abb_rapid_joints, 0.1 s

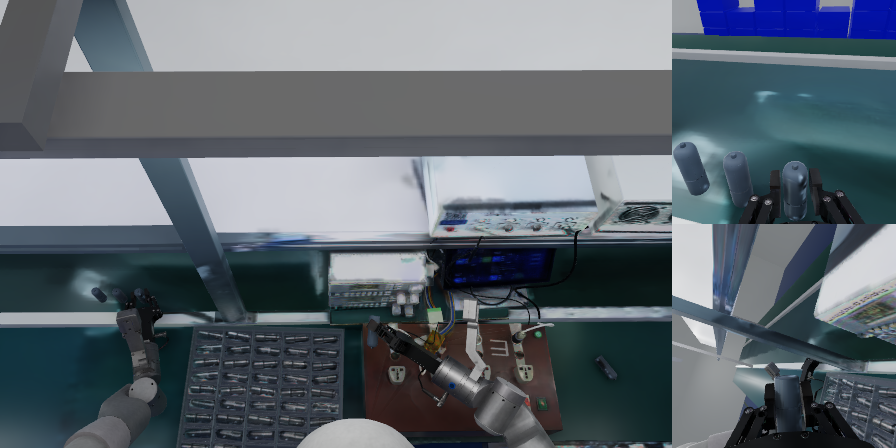R joints -19 40 -8 -126 98 26 3, 371 -51 301, 58 81 -6, 33 -30 -89, 21. L joints -36 51 94 -59 -88 -48 23, 518 489 51, 95 27 -17, 28 -96 0, 24. Camera 47 39 1351, 46 -1 -89, 0 -100 1
T_ROB_R: MoveAbsJ [-18.6,40.0,-8.1,-126.1,98.3,26.4,3.1], vmax, fine, tool0;
T_ROB_R: g_MoveTo 21.2;
T_ROB_L: MoveAbsJ [-36.1,50.9,94.4,-58.8,-87.9,-48.3,22.7], vmax, fine, tool0;
T_ROB_L: g_MoveTo 23.9;

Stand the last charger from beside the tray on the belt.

T_ROB_R: g_MoveTo 8.1;
T_ROB_L: MoveAbsJ [-36.1,50.5,94.6,-58.2,-87.5,-48.7,23.0], vmax, fine, tool0;
T_ROB_L: g_MoveTo 40.0;
